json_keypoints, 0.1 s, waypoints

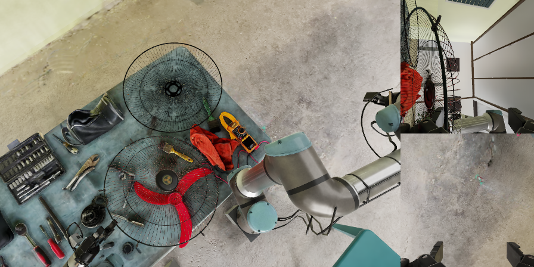R 42 -919 307, 25 -25 -93, 89 45 12, 88. L 356 189 229, 13 -94 31, -4 31 95, 88. Camera 173 -110 1289, 22 -18 -96, -64 -77 0
{"right": {"points": [11.9, -889.0, 419.0, -5.4, -943.2, 300.5, 89.9, -895.0, 313.3]}, "left": {"points": [339.9, 301.7, 191.6, 353.5, 205.2, 280.0, 358.0, 172.2, 177.7]}}

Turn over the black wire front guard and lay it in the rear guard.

{"right": {"points": [11.3, -889.7, 418.3, -5.7, -943.6, 299.6, 89.5, -895.2, 312.8]}, "left": {"points": [351.4, 279.0, 203.4, 356.2, 196.7, 298.7, 358.7, 156.9, 233.3]}}
